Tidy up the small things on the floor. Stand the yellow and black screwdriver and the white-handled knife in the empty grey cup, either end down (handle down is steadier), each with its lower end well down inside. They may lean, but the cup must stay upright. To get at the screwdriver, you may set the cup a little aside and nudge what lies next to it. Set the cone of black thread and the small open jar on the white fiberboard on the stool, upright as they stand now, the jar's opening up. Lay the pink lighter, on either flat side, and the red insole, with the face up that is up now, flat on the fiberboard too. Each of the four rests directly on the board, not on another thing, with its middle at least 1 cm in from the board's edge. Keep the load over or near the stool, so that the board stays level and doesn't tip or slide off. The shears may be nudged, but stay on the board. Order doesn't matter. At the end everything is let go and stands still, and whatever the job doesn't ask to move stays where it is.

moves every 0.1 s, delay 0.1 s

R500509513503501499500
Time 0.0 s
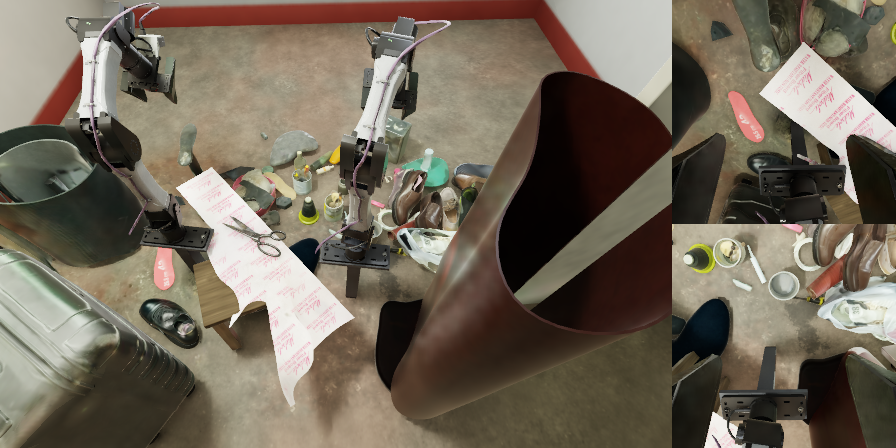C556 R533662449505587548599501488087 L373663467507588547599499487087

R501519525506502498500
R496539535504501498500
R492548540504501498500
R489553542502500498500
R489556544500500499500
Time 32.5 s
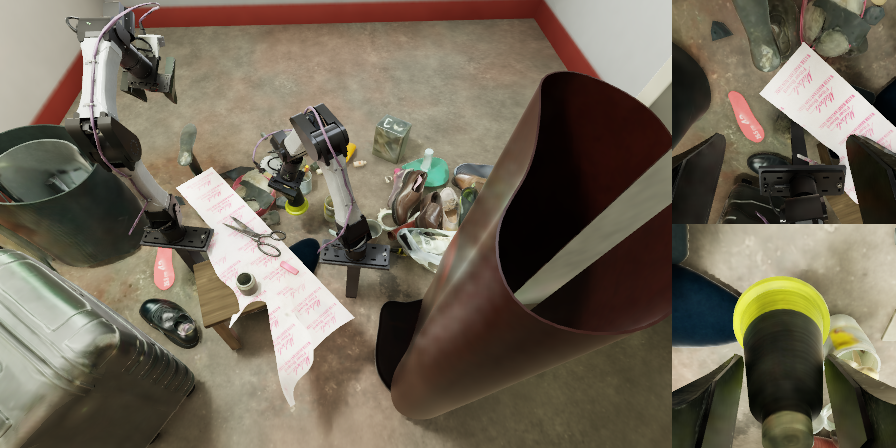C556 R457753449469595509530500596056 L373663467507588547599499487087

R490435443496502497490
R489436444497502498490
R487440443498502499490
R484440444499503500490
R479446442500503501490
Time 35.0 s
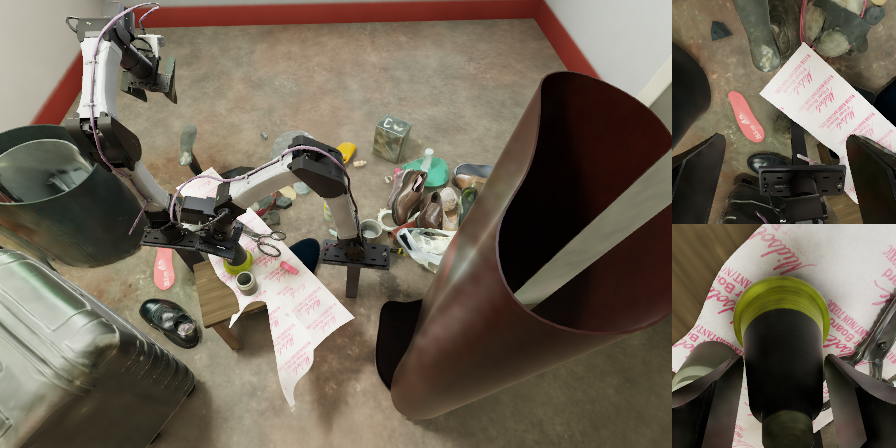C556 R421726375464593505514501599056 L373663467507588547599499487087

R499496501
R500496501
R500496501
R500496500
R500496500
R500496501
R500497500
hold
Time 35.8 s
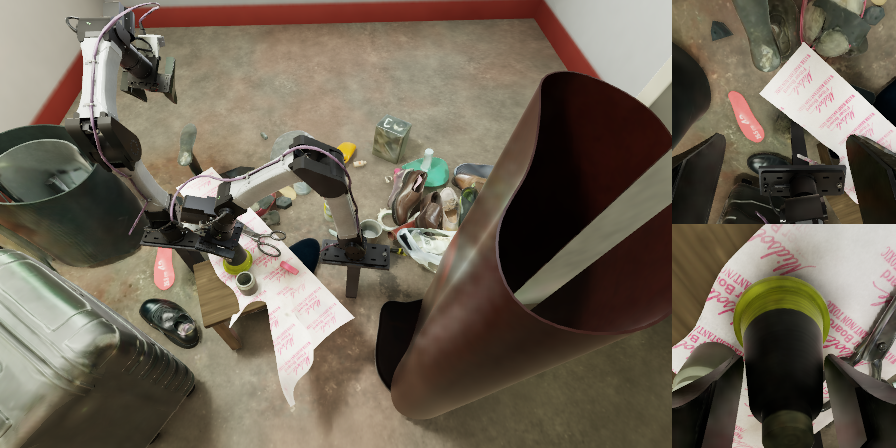C556 R421726375463593505515501599056 L373663467507588547599499487087

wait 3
R501505501500500498490
R502510501500500496490
R503512500500500495490
R503514500500500495490
R503513501500500495532
R503513501500500495532
R503513500500500495528
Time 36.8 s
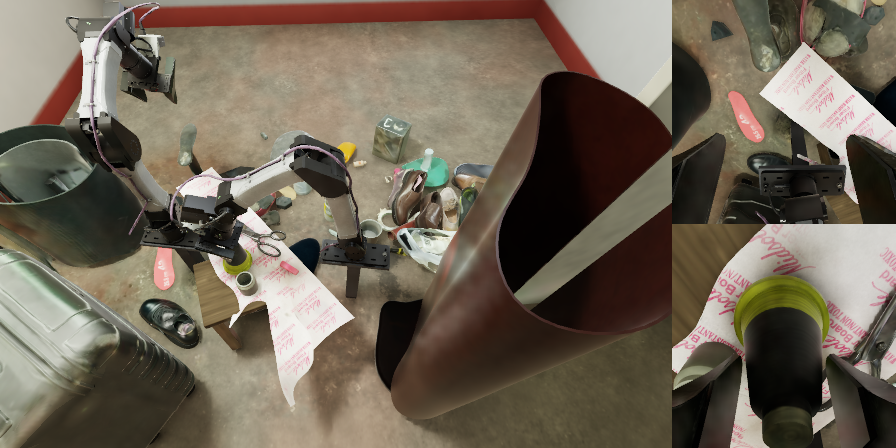C556 R421725375463593505515501599059 L373663467507588547599499487087

R503513500500500495500
R503513500500500495500
R503512500500500496500
R502508500500500497500
R509481500500500497500
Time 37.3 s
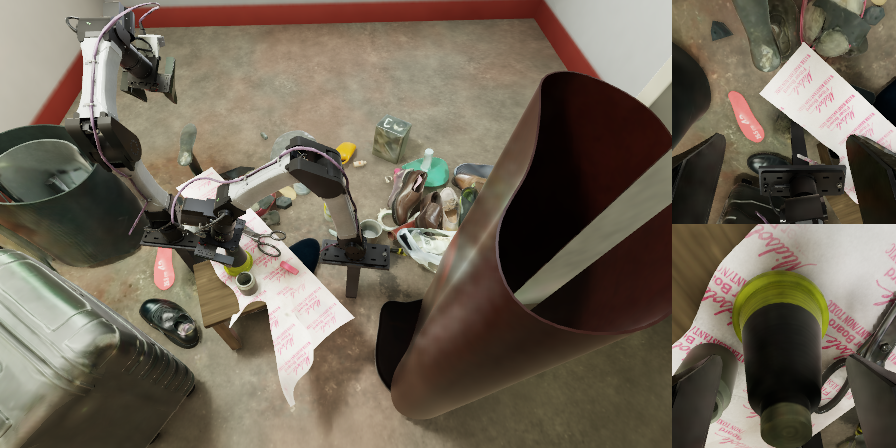C556 R422728376466594505515500599087 L373663467507588547599499487087

R517457499500500496500
R531449498495501496500
R545447498490503497500
R557468506488504499500
R562493513487503500500
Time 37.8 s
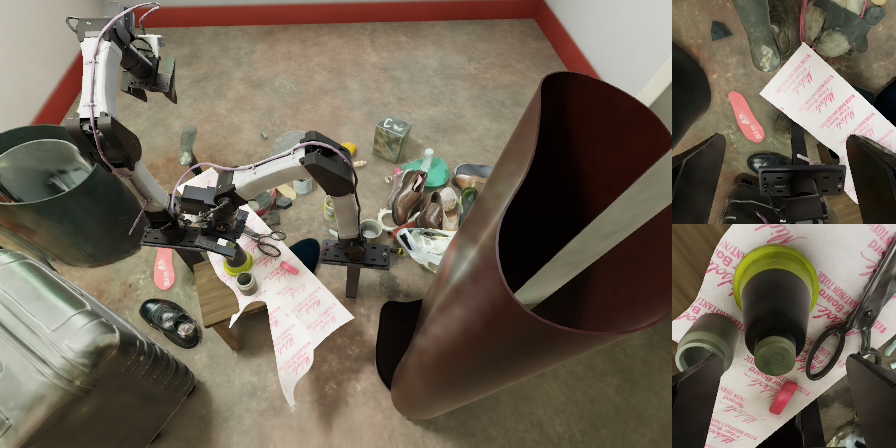C556 R425718376467594504516501599087 L373663467507588547599499487087

R567518522490503497492
R560527527492501497492
R552528531494502499490
R546527534496502502494
R544528536498503503492
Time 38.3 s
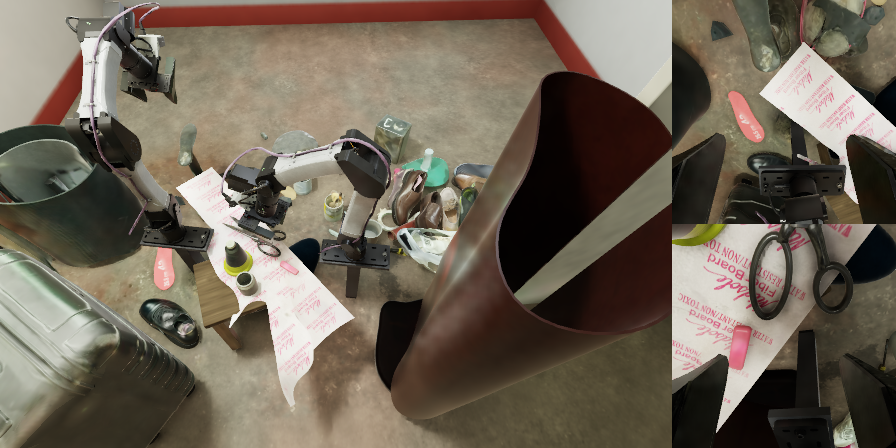C556 R454724391474597499533510594076 L373663467507588547599499487087

R543530538499503504495
R544532538500504503492
R545534539501504503495
R545534539503504503492
R547534539504504503495
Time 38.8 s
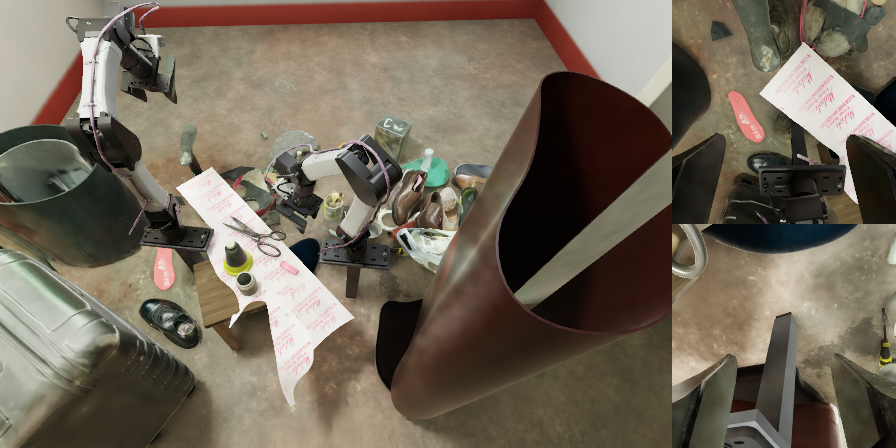C556 R477738408478598501552511585065 L373663467507588547599499487087

R549535538505504503492
R551534539506504503495
R552533538508504503492
R553533538509504503495
R554533535509504503500
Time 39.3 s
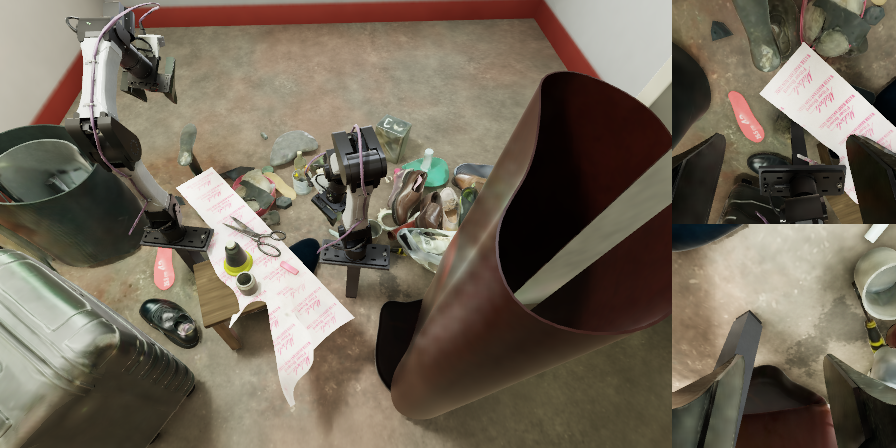C556 R499752421481598506568508573055 L373663467507588547599499487087

R554534534509505503500
R554534534511505503500
R554532540513505503500
R555531545516506503500
R556531547517506503500
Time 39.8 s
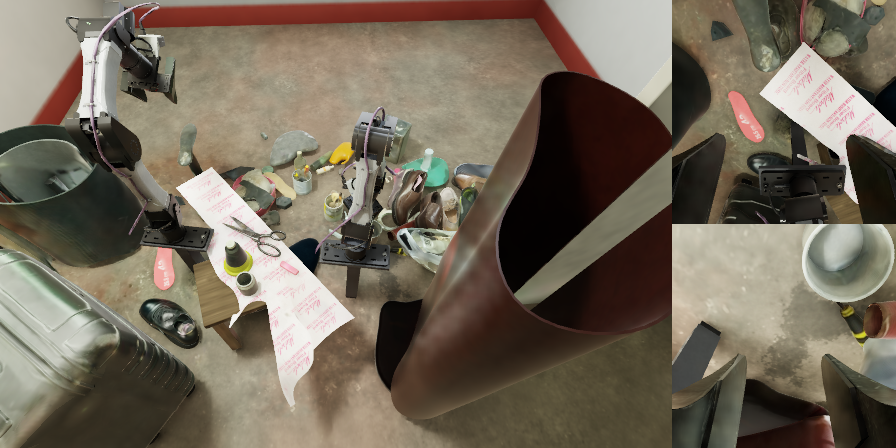C556 R526769429483598513583507555052 L373663467507588547599499487087

R550535543515506503500
R545539540514506502500
R520538529509502503500
R501535519505498504500
R491519513503496504500
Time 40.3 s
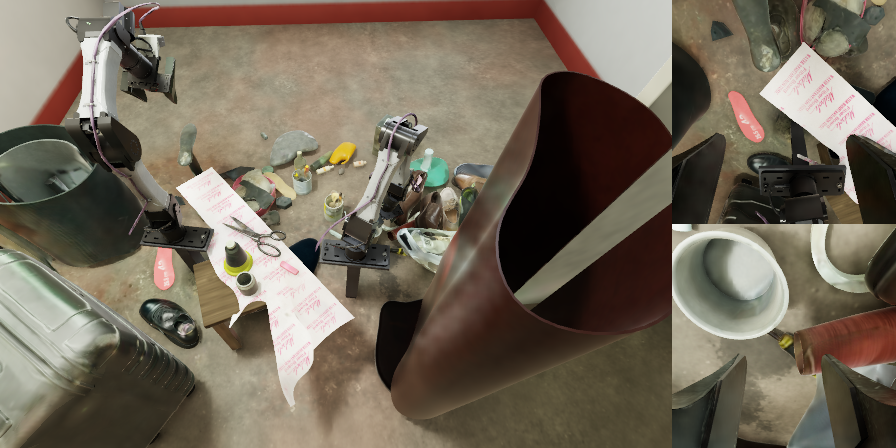C556 R545786439485596525591503542052 L373663467507588547599499487087

R490508511504496503500
R492499512505496502500
R493498511504497503500
R492498508503497503500
R492498508503497504500
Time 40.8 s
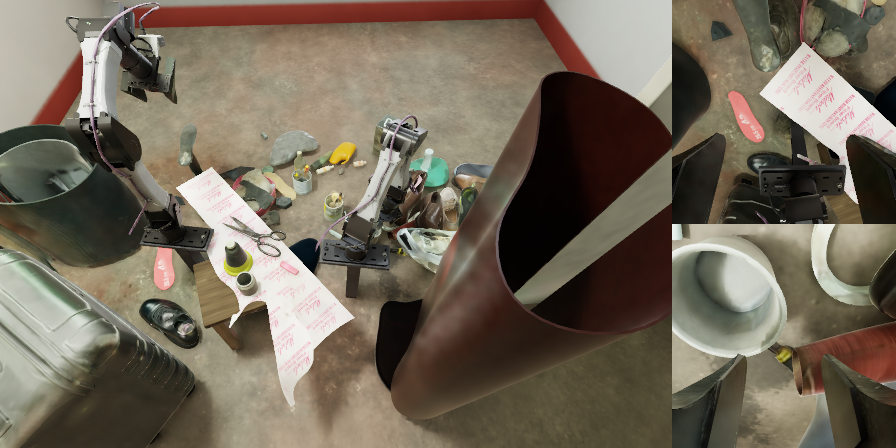C556 R545790440485596525590503543052 L373663467507588547599499487087

R493499507502497503500
R495499505502498502500
R497499502
hold
hold
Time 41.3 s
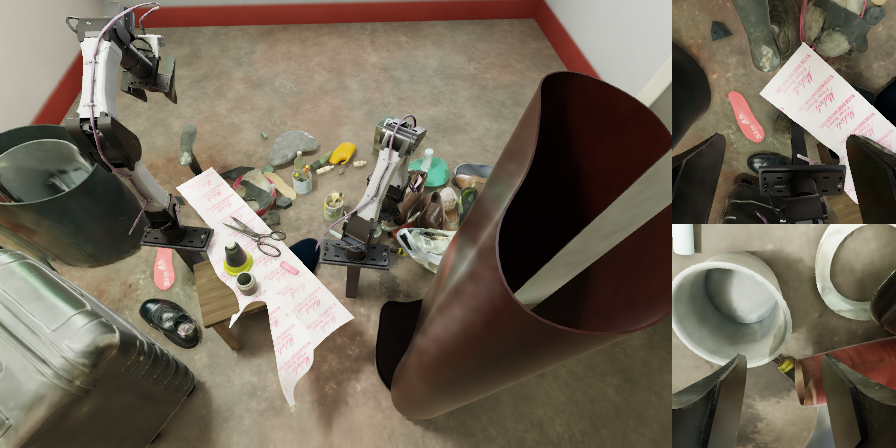C556 R543789442481594528589504545052 L373663467507588547599499487087

hold
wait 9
R503509509501501499500
R505519520502502497500
R505526521502502497500
R504528520502502497500
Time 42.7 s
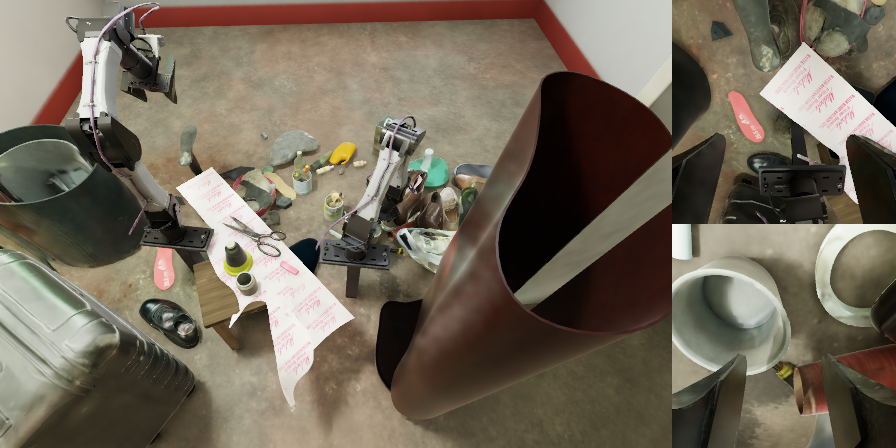C556 R542792444481594528589504546052 L373663467507588547599499487087

R503525513501503497500
R503524510500503497500
R501516505499502499500
R499508501499502500500
R501503501
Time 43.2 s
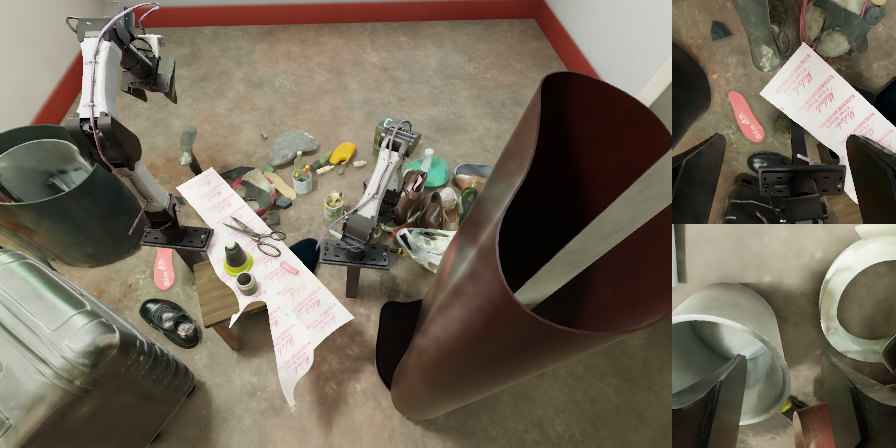C556 R541801446481594527588504547052 L373663467507588547599499487087

R502502502
R502502502
R502502502
R502502502
R502502502
R502502502
R502502502
R502502501
R501502500
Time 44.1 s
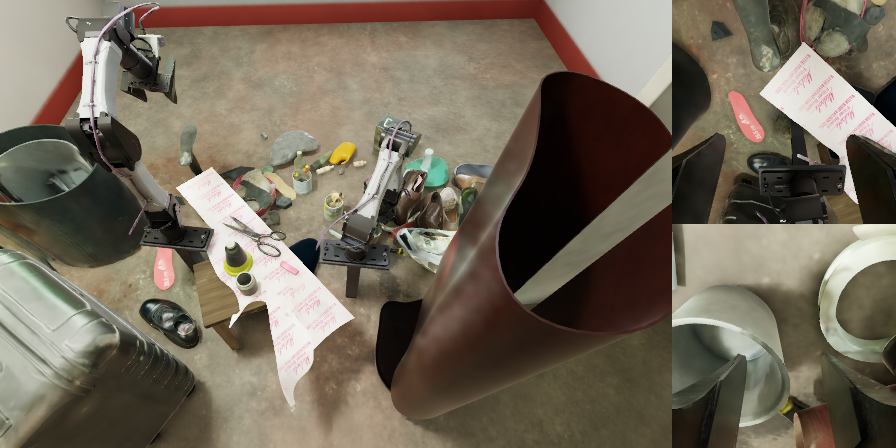C556 R541801447481594528589505546052 L373663467507588547599499487087

R501502499
hold
hold
hold
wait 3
R500500500500499500460
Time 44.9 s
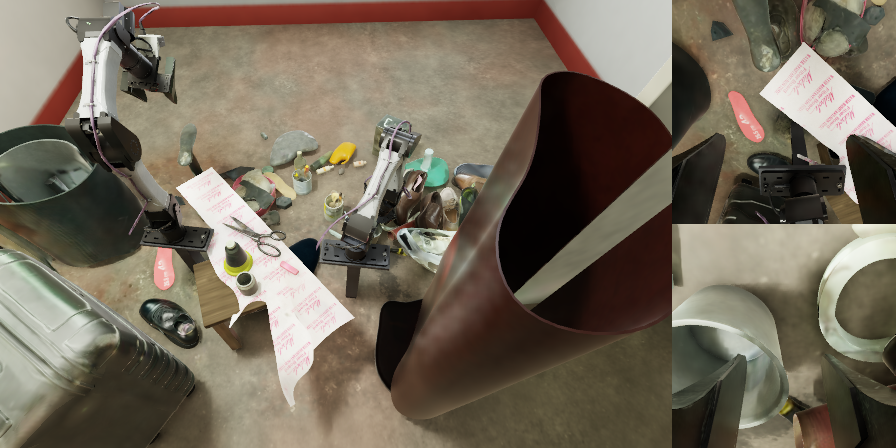C556 R541801446482594527589504545052 L373663467507588547599499487087

R500500500500499500460
R500500500500499500464
R500500500500500500488
R500500500500500500491
R500500500500500500491
